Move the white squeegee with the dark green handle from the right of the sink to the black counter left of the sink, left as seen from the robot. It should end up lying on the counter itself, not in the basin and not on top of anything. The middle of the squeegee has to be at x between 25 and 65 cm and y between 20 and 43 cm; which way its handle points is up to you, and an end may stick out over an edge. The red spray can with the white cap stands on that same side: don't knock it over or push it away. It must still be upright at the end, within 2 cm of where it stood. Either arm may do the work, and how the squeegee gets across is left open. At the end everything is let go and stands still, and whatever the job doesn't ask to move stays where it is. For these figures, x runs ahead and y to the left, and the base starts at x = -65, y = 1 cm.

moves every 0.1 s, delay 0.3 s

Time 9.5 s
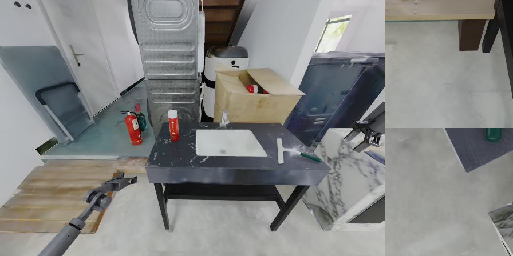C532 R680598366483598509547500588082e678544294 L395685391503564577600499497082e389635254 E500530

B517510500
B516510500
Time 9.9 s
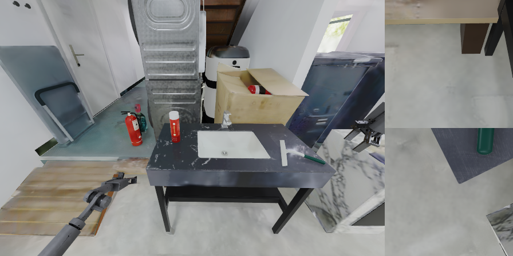C532 R680598366483598509547500588082e678544294 L395685391503564577600499497082e389635254 E500530

B516509500
B516510500
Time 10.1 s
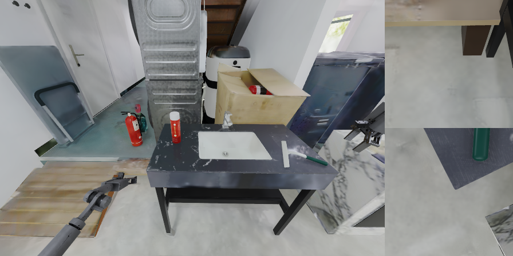C532 R680598366483598509547500588082e678544294 L395685391503564577600499497082e389635254 E500530

B516510500
B516510500
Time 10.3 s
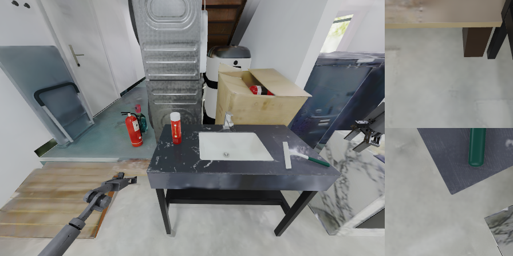C532 R680598366483598509547500588082e678544294 L395685391503564577600499497082e389635254 E500530

B517510500
B517509500
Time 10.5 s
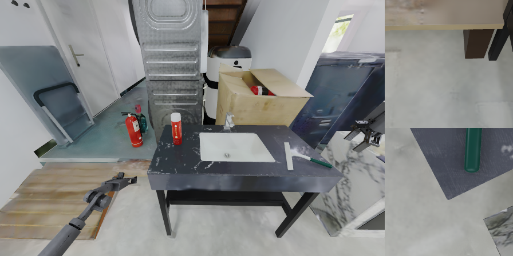C532 R680598366483598509547500588082e678544294 L395685391503564577600499497082e389635254 E500530

B517509500
B516509500
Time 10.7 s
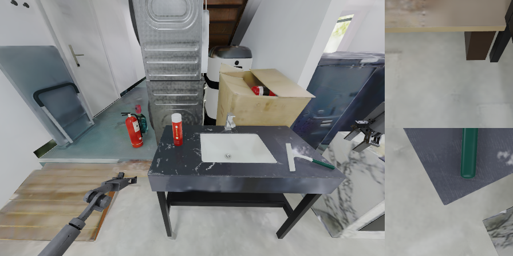C532 R680598366483598509547500588082e678544294 L395685391503564577600499497082e389635254 E500530

B516510500
B516510500
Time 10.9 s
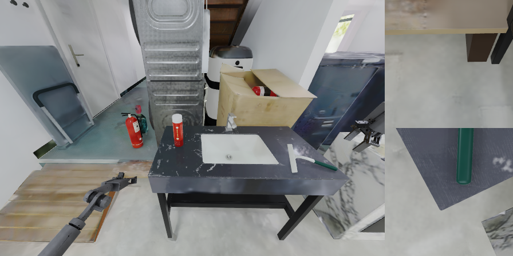C532 R680598366483598509547500588082e678544294 L395685391503564577600499497082e389635254 E500530

B516510500
B516510500
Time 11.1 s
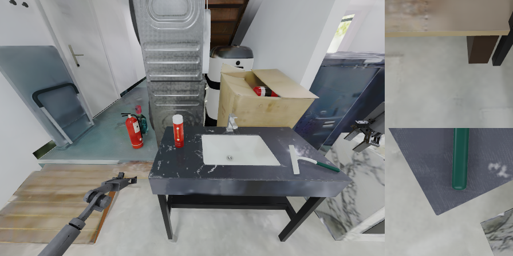C532 R680598366483598509547500588082e678544294 L395685391503564577600499497082e389635254 E500530

B516510500
B516510500
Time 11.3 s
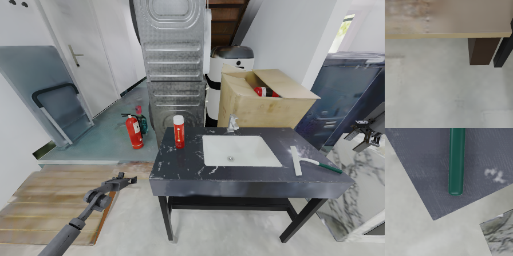C532 R680598366483598509547500588082e678544294 L395685391503564577600499497082e389635254 E500530

B516510500
B516509500
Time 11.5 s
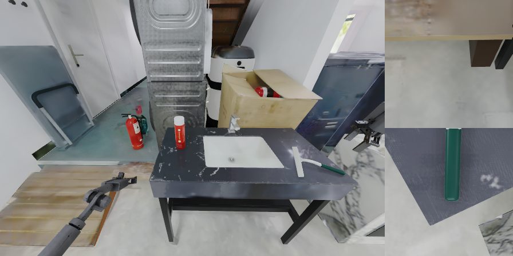C532 R680598366483598509547500588082e678544294 L395685391503564577600499497082e389635254 E500530

B516509500
B517509500
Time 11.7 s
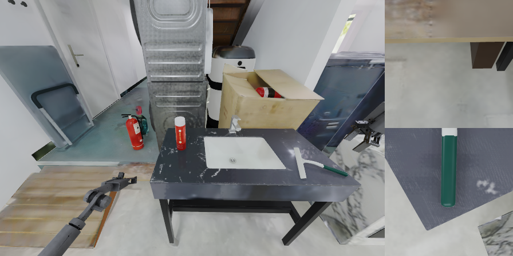C532 R680598366483598509547500588082e678544294 L395685391503564577600499497082e389635254 E500530

B517510500
B517510500
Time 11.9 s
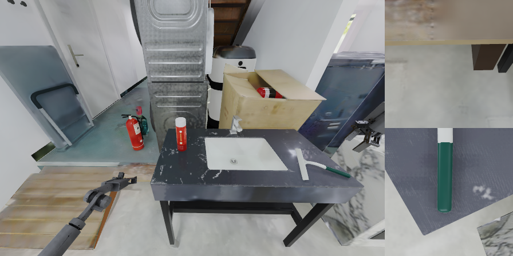C532 R680598366483598509547500588082e678544294 L395685391503564577600499497082e389635254 E500530

B516510500
B516510500
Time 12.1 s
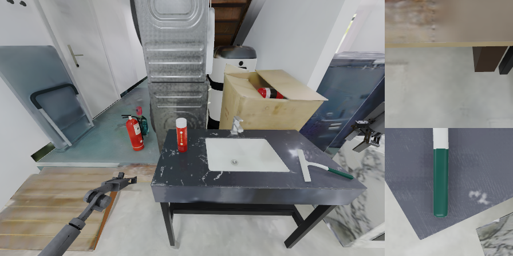C532 R680598366483598509547500588082e678544294 L395685391503564577600499497082e389635254 E500530

B512507500
B507505500
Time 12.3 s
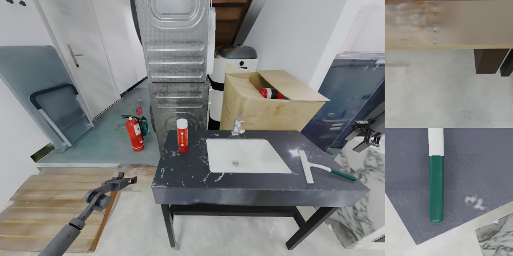C532 R680598366483598509547500588082e678544294 L395685391503564577600499497082e389635254 E500530

hold
hold
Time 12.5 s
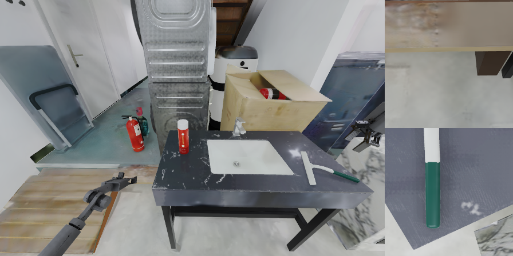C532 R680598366483598509547500588082e678544294 L395685391503564577600499497082e389635254 E500530

hold
hold
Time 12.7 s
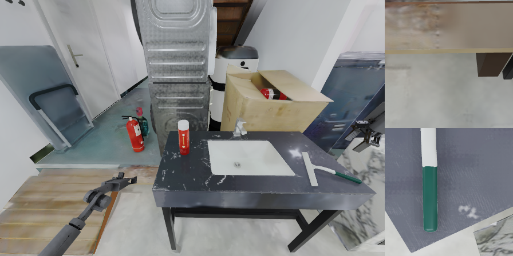C532 R680598366483598509547500588082e678544294 L395685391503564577600499497082e389635254 E500530

R503515493
R505529486500501500500
R508537481
R508539480
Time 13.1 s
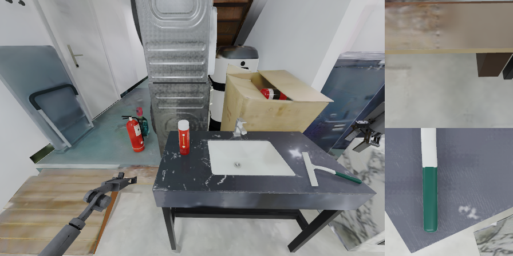C532 R680599366483598510547499588082e678546293 L395685391503564577600499497082e389635254 E500530

R507534482499501499500
R505527485
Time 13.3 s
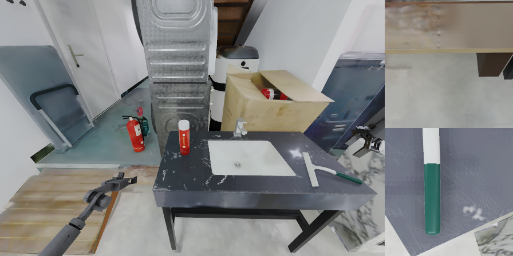C532 R681603364483598510547499588082e680549291 L395685391503564577600499497082e389635254 E500530

R502514493
R501504498
